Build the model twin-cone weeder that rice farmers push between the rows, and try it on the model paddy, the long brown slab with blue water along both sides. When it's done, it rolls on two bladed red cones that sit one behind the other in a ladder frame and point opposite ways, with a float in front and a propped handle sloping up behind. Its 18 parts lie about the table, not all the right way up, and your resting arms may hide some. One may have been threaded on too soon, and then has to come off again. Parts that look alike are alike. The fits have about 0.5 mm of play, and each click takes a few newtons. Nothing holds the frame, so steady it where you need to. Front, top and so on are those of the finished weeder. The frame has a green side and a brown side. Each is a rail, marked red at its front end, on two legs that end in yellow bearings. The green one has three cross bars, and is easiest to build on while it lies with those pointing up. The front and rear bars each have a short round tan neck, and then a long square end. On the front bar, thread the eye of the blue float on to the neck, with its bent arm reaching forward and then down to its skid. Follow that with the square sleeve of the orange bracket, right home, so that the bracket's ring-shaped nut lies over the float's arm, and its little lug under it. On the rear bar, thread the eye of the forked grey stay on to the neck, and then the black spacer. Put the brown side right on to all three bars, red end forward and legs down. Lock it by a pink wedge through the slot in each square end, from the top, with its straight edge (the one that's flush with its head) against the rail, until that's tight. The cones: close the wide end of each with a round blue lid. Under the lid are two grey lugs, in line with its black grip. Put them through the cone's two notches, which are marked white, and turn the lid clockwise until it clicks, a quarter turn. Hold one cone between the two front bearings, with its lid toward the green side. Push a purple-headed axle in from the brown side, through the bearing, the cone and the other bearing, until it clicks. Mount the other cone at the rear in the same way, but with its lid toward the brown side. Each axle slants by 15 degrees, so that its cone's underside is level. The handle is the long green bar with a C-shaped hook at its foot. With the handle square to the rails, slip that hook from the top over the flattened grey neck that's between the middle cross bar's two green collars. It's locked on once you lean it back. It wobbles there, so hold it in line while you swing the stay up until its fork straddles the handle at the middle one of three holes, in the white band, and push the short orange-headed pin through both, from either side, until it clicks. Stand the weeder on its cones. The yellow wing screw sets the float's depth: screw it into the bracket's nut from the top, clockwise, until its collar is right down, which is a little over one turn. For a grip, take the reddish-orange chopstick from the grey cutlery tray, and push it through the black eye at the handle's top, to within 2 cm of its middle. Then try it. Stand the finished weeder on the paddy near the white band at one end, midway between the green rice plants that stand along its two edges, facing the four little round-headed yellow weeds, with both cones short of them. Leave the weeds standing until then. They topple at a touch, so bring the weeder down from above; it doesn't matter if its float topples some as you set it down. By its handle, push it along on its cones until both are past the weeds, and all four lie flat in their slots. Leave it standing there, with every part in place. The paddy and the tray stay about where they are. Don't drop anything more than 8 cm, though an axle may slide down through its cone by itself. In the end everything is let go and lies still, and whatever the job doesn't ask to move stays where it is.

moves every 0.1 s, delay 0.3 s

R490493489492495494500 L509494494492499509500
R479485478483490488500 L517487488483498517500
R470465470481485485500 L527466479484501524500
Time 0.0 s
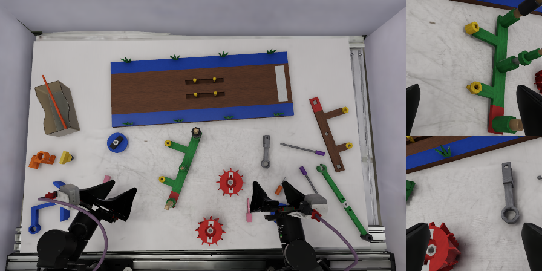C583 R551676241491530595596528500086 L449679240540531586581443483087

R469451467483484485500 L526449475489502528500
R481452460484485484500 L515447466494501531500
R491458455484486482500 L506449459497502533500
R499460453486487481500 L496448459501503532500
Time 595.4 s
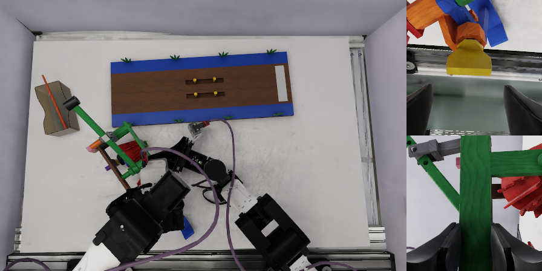C583 R465688258407493537491599494028 L479668220502600500599498513063

hold
L501505503500503501493
L503508504499505501493
L504510505499507501494
L504511506499507501500
L504514505499506501500
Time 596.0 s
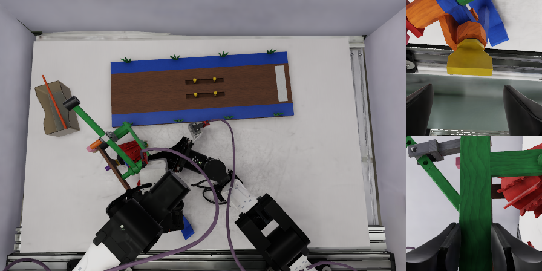C583 R465688258407493537491599494028 L478668219502600499599498513057

L503516504498505501500
L503517503498504502500
L503514504499503501500
L504511504
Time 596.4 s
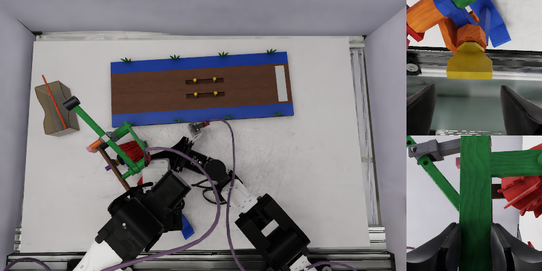C583 R465688258407493537491599494028 L478670219501600498600499509057

L504509504
L504507504
L504506504
L503506504
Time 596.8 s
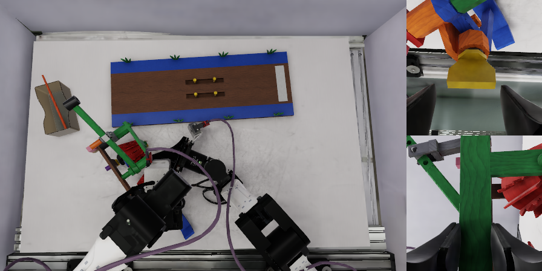C583 R465688258407493537491599494028 L478672219501600498600500508057

L503506503
L502505502
L501502501
hold
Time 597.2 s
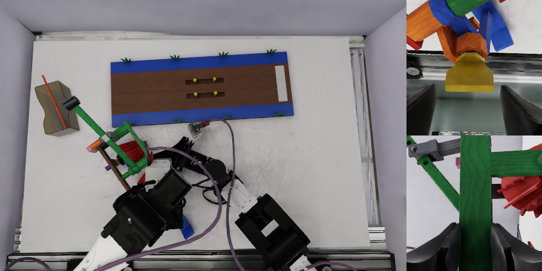C583 R465688258407493537491599494028 L479673220500600498600500507057

hold
L500500499500500500477
L500500499500500500477
L500500499500500500483
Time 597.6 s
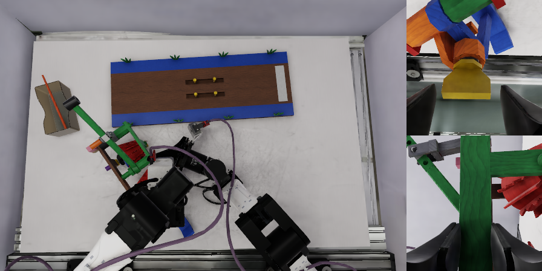C583 R465688258407493537491599494028 L479673221500600498600500506057

L500499499500500500494
L500499499500500500494
L500500499500500500494
L500499500500500500504
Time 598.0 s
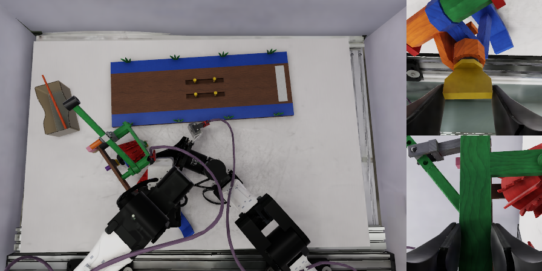C583 R465688258407493537491599494028 L479673221500600498600500506040

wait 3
L499500499500522500500
L497500499500545500500
L497500500500558500500
L498500502500564501500
L499500503500564501500
L499499504500564501500
L499499504500565501500
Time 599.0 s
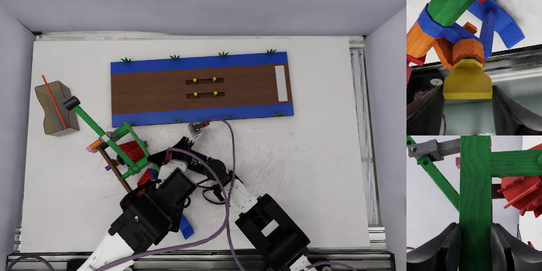C583 R465688258407493537491599494028 L479674220502600498594498467040

L500499504500565501500
L500499505501564501500
L501500505501565501500
L501500505501565501500
